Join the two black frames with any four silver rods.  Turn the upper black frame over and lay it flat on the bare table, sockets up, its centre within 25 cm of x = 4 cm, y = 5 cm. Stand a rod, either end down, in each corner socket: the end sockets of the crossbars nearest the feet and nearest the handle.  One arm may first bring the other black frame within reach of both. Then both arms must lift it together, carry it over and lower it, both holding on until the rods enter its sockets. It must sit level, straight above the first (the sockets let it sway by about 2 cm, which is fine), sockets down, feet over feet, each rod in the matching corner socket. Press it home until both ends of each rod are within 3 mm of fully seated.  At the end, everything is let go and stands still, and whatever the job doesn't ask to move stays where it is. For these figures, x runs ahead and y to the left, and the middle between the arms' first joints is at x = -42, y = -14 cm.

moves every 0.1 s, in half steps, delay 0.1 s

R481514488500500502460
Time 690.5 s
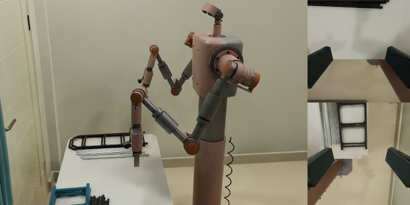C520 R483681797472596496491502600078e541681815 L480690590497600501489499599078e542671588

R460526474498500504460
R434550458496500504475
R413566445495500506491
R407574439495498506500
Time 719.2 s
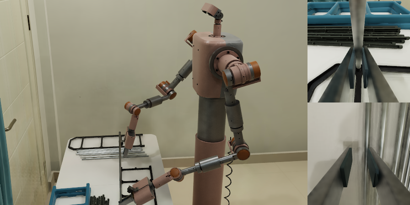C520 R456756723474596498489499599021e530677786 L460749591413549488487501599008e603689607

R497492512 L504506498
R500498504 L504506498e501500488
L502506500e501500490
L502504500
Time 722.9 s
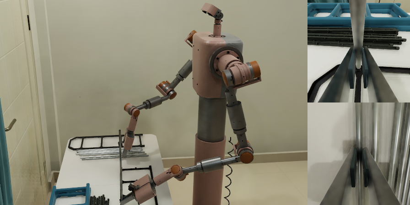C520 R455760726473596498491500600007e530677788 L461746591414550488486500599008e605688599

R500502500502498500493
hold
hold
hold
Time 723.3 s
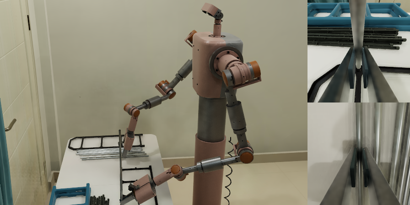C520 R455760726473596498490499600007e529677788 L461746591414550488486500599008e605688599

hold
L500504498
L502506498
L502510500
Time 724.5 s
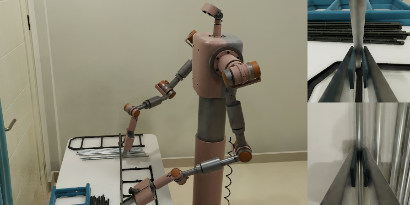C520 R455760725473596498490499599007e529677788 L461751591414550488486501599008e604688602

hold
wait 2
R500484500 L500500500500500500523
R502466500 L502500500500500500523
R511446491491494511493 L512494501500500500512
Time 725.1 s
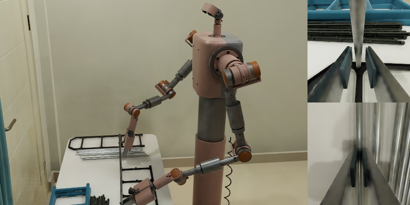C520 R456759725474597499490499599007e530677790 L461751591414550488486501599025e605688602

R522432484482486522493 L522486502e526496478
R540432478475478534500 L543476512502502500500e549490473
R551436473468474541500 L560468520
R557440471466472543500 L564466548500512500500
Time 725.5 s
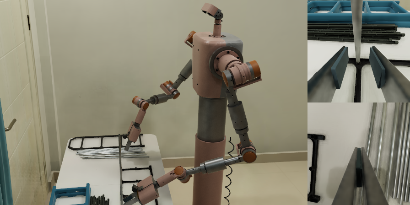C520 R460745721458588481478511597000e537682801 L467747593414550489487500599030e609687599

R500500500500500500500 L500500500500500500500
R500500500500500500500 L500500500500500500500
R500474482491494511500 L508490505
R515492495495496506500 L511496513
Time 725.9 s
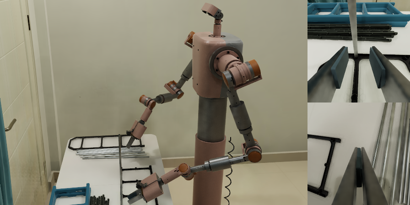C520 R463740718450581470470517594000e544684809 L471744595414550490489500599030e614686598

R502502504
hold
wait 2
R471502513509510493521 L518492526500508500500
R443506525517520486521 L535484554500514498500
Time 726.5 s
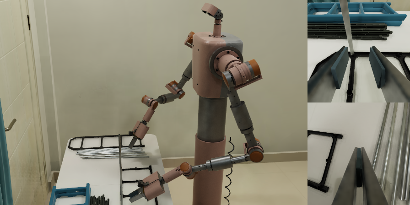C520 R464741719450582471471515594006e545684809 L472744597414550492490500600030e617685596

R443504525522526476509 L546476589500524498500
R460504518523528468500 L548472611500530500500
R487500505519522466500 L549470619502532500500
R508498497515516467500 L549470617502532498500
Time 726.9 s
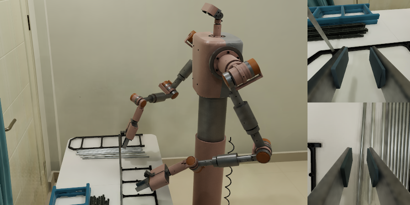C520 R455743725463593493490504599021e533680796 L480739615414550506508500600030e622683589

R511498495508508483500 L549470617500532498500
R502498496 L547470617500532500500e501492470
L547470619502532500500e494496475
L549470619502530500500
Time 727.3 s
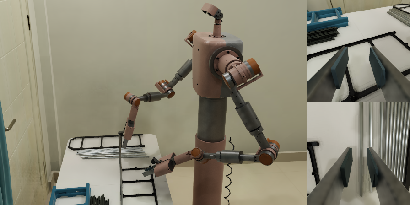C520 R456742724473596499495500600021e527676789 L490733639418550526530500595030e623681581

L549470617502530500500
L547468619502530498500
Re487494507 L547468617500532498500
Re487494507 L547468619502532500500
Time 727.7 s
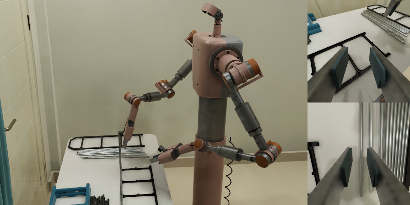C520 R456742724473596499496500600021e527676789 L500727663426551543550499587030e618681577

L542472610502530500500
L536476604500526500500
L513492578500516500500e467516529
L495506556502510500500e484516539
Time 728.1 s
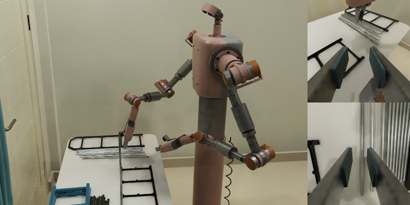C520 R457742723473596499495500600021e527676789 L508722684435551557566500575030e607683576

L487510529
L487508515
Re489494505 L491504505
Re489494505 Le509502513
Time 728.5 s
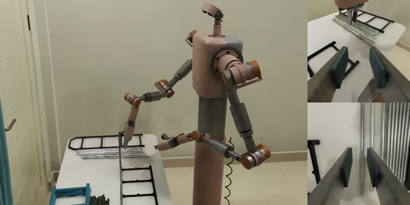C520 R457742723474596499495500600021e526676789 L506724690437551559568499573030e605685581

Le511502511
hold
hold
hold
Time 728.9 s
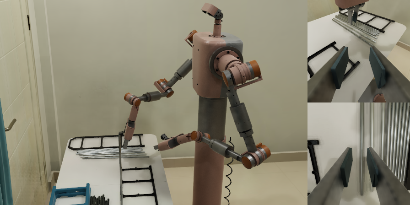C520 R457742723474596499495500600021e526675790 L505724690437551559568500573030e606685583

R500518502
R498536504
R497558508
R499574510500500498500
R501566510
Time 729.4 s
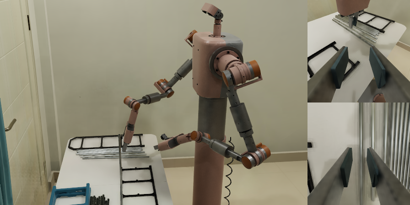C520 R455750725473596499496500600021e526676790 L505724690437551559568500573030e606685583

R501552508
R500532500
R500520500
R500510500500500500479
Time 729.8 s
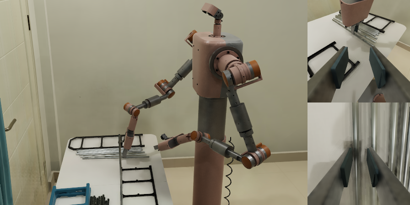C520 R455759726473596499496500600021e527676789 L505724690437551559568499573030e606685583

R500504500500500500479
R500502498500500500493
R502502500500500500493
R500500500500500500493e491496507
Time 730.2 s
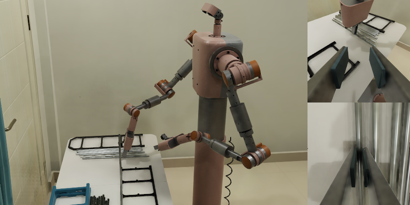C520 R455760726473596499496500600007e527676789 L505724690437551559568499573030e606685583

Re489496505
R500486500
R500472500
R509452493495494508493
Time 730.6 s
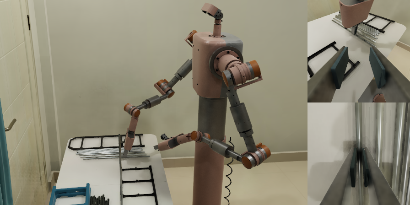C520 R456759725474597499495500600007e527676790 L505724690437551559568499573030e606685583

R517440488488490517493
R532438477481484530493
R545444472476478540493
R555446467472474544493
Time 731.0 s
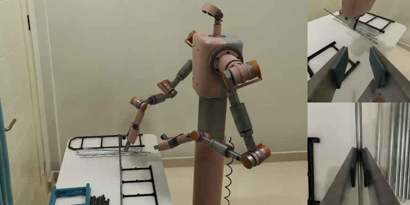C520 R459746721459590487486508599007e534680801 L505724690437551559568499573030e606685583

R557446471472474544493
R559448469474474542493
R559448469474474542493
R559448467474472542493
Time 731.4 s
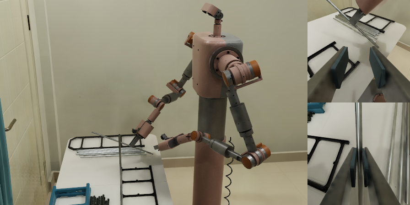C520 R468734715437567461464519591007e551684818 L505724690437551559568499573030e606685583

R559450469474472542493e590504549
R561450468474474542493e597504533
R561450470474476540493
R559450467474474540493
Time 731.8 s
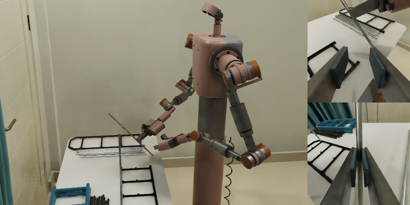C520 R479722708430536438441519578007e569685826 L505724690437551559568499573030e606685583

R557448467472474542493
R557450469472476540493
R557448469472476540493
R549450473472478536493
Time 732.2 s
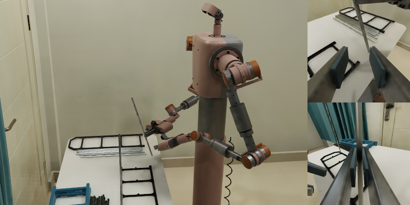C520 R491711702438501422422509562007e589686820 L505724690437551559568499573030e606685583

R545452472473478534493
R532464479482484522493e482506478
R519476486487490513493e481504492
R511486491493494505493
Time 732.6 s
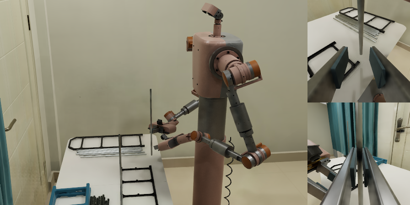C520 R498703697450478416414500551007e592687811 L505724690437551559568499573030e606685583

R505496494
R502496496
R502496496
R504496496
R504496496
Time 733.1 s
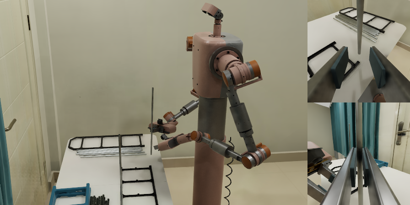C520 R499702697452476416413499550007e591687811 L505724690437551559568499573030e606685583

R502498498
hold
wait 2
L495506506
L489508511
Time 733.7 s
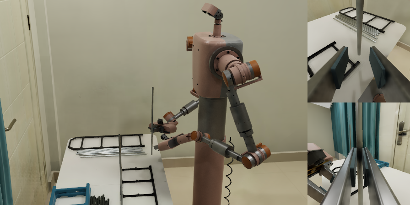C520 R499702696452475416413499550007e591687811 L505724690437550559568499573030e606686583

L478516522502498502500
L469522529504498504500e505512555
L469524529e501510552
L473520526
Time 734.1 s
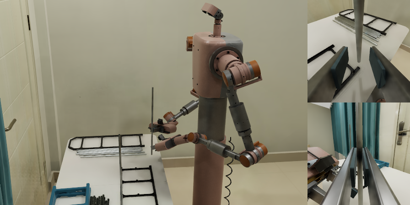C520 R499702696452475416413499550007e591687811 L501727695436548560568500573030e605687589

L482514518
L487508511
L493504505500500502470
L498502502500500500470
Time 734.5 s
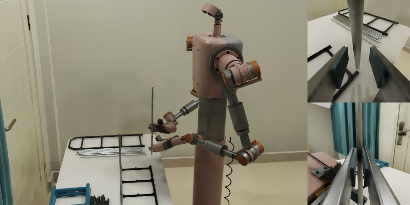C520 R499702696452475416413499550007e591687811 L498730698436548560568499574021e604688594

L500502500500500500488
L500502500500500500493e511500511
R500500500500500500519 L500502500500500500493e513500513
R502500500500500500519 L500500500500500500493
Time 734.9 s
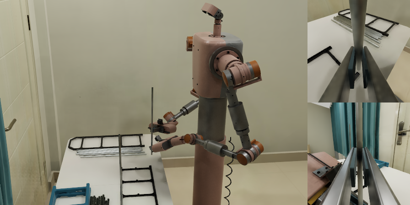C520 R499702696452475416413499550012e591687811 L497730698436548560568500573008e604688596

R512506521500500500509
R524514544
R489528549505508494500 L500502480500496500493
R448536543509518489500 L502504462500490500493
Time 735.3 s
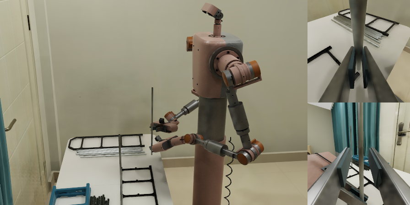C520 R501703701452475416413500550025e593687813 L497730698435548559567500574008e606688596

R407540531512526483495 L505508422500480498493e575486509
R385540521514528481495 L506510390500472498493
R376540518516530479500 L508512372500468498493
R376542520516530479500 L508514370498468498493
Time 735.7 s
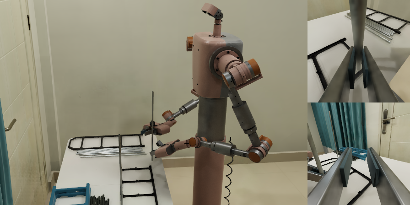C520 R483713708435491425424505565022e590687812 L498731681428548549556499583008e619685598

R379546527516530475500 L509514368498468498493
R383550531517532471500 L509512368498468500493
R388552534517532469500 L511514368498468500493
R396554534517532465500 L511514368498468498493
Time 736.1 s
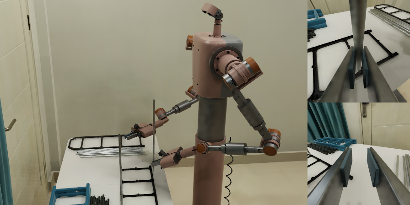C520 R458723715420513442443509581021e578689808 L499734654419549531536499593008e635680603

R410556536520530462500 L511514368498468498493
R424556535520528458500 L509512368500468498493
R444554535520524454500 L511512368500468498493
R461550532519522452500e419484466 L511512368498468500493
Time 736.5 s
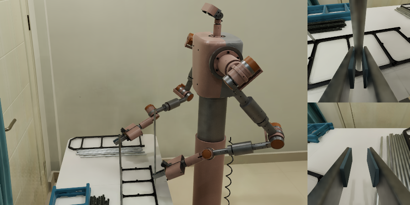C520 R441735721418544464465512593021e559688807 L500736628414550512514499599008e643675610

R483540527519520450500e438486454 L511512368498468498493
R502534520517520447500 L511512368498468498493
R525516510517514447500 L508516394498476500493
R539504510517512447500 L505522424498482500493
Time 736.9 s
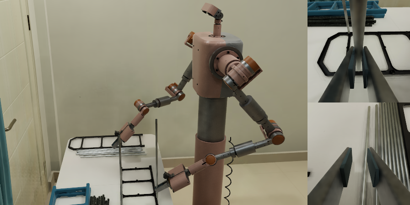C520 R439744729437576484483506598021e544684800 L502739602414551493492500600008e644674617

R552490505515508449500 L504524460498490498493
R558482502515506451500 L503520488
R542484500509504465500 L502512498
R526488498506502478500 L500504498
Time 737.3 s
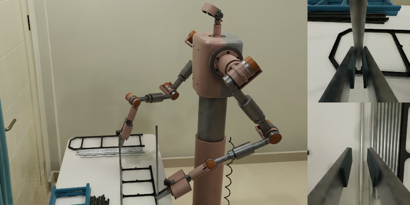C520 R450743730467594497490500599021e534680791 L503743595415551488486500599008e642674620

R512496499503500490500
Re490496503
hold
hold
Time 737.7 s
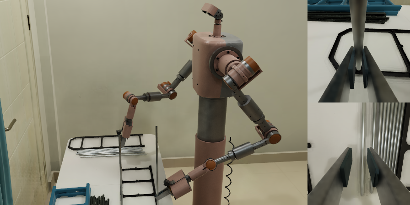C520 R453742729474596498490499599021e531678788 L503743595415551488486500599008e642675620

hold
hold
R500516504 L502506498502500502493
R497534508 L502510498502500504493
R497558514498502498500 L502514498
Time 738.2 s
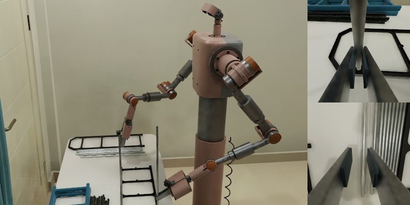C520 R452744729473596498490500600021e531678788 L503743595415550488486499599008e642675621

R498576518 L502514500
R500568516 L500508500
R501552510
R500532504
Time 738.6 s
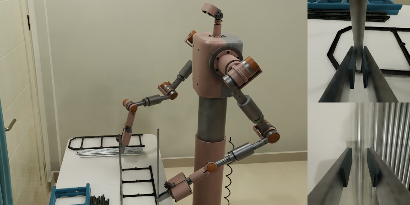C520 R451757732474597497491500600021e532679789 L503745595414550488485499599008e641675623

R502520500
R502510500500502500478
R500504500500502500478
R500502500500500500493e489496509
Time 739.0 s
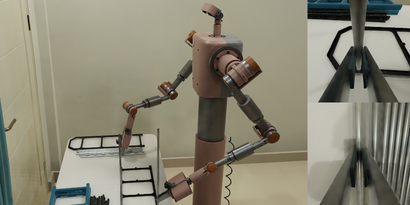C520 R451760734474597498492500600007e532679789 L503745595414550488485499599008e641675623

R500502500500500500493e489496511
R500500500500498500493
hold
hold
